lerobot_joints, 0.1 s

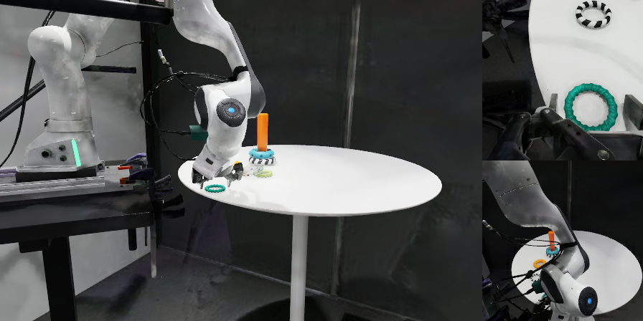R joints -19 40 -20 -124 56 114 12, 388 -158 16, 6 70 -71, 100 -8 0, 78. Camera 119 -1203 345, 31 92 -23, 95 -32 0
{"j1.pos": -18.6, "j2.pos": 39.9, "j3.pos": -19.8, "j4.pos": -123.7, "j5.pos": 56.5, "j6.pos": 114.4, "j7.pos": 11.6, "grip.pos": 89}

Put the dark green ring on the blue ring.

{"j1.pos": -18.5, "j2.pos": 40.0, "j3.pos": -19.9, "j4.pos": -123.7, "j5.pos": 56.7, "j6.pos": 114.6, "j7.pos": 11.5, "grip.pos": 90}
